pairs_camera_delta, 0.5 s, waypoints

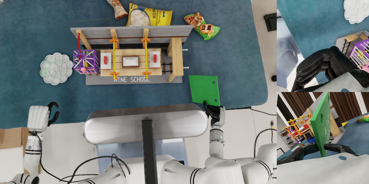R 313 39 1042, -62 -78 3, 65 -50 57, 5, tips 3 104 110, -12 113 143, -18 70 92, -34 75 80, -51 77 69. L -360 79 985, 47 -22 85, 0 -97 -26, 17, tips -2 100 114, 16 118 144, 20 69 88, 37 74 78, 53 78 69. Camera 1127, 0 -15 -99

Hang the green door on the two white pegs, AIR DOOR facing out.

R: position x=-23 y=-129 z=+14 rotation rx=-8.1 ry=+24.5 rz=+5.9 grip=-5 thumb thumb_x=+0 thumb_y=+0 thumb_z=+1 index index_x=+0 index_y=+0 index_z=+0 | L: position x=+0 y=+0 z=+0 rotation rx=+0.0 ry=+0.0 rz=-0.1 grip=+5 thumb thumb_x=+0 thumb_y=+0 thumb_z=+0 index index_x=+0 index_y=-1 index_z=+0
